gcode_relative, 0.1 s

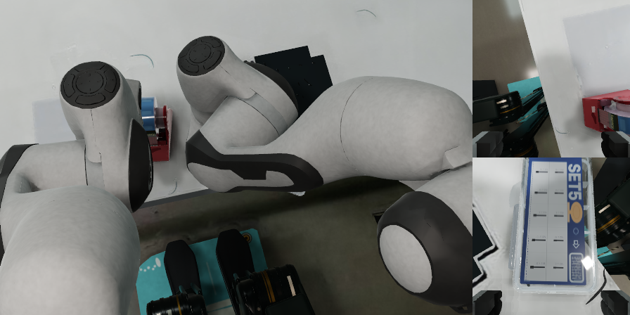R 605 -38 26, -11 -15 -98, -83 56 0, 78. L 561 146 143, 1 0 -100, 96 -27 0, 78. Camera 152 69 1157, 36 -8 -93, -23 -97 0

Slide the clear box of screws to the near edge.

T1 G91 G1 X-1.3 Y-1.6 Z-0.3
